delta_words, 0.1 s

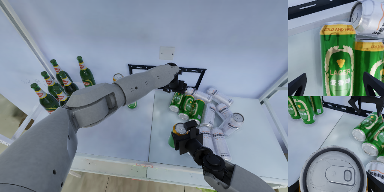R 163 598 266, -28 51 82, 95 1 32, 66. L 201 677 559, 33 94 12, 88 -26 -41, 80. Base. Head 8 52. Camera 767, 0 79 62, 100 0 0

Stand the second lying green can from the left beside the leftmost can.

R right 0 tipaway 0 close 41 L down 2 away 2 tipright 1 open 1 B500500500 E500500
